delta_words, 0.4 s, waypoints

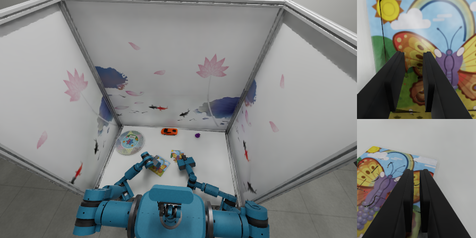R 58 1262 617, -23 50 84, 96 -1 26, 5. L -188 1270 555, 16 96 22, 81 0 -59, 18. Camera 1294, 1 76 65, 100 -1 0

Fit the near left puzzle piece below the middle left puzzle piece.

R right 0 close 1 L left 2 down 3 near 2 tipaway 0 close 1
